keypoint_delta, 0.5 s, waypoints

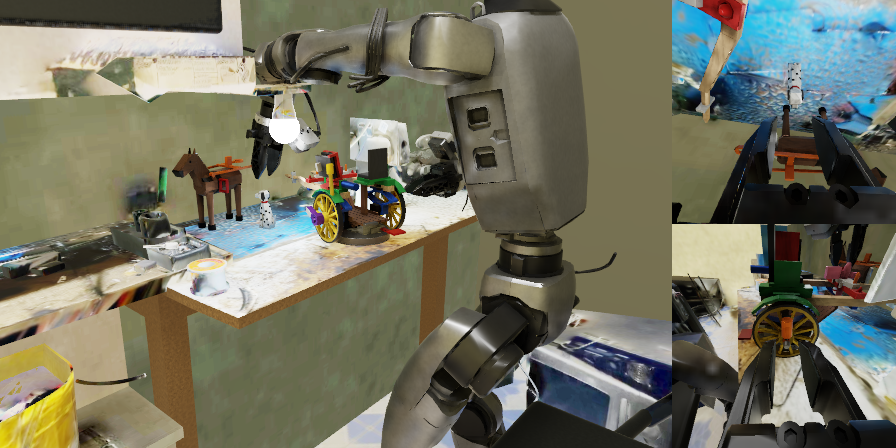R 141 233 988, -84 14 -53, -53 2 85, 21. L -131 195 981, -21 97 13, -50 1 -87, 32. Camera 302, 0 29 96, 100 0 0

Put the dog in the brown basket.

R500500500502500496498500504 L497521500503500502498501495
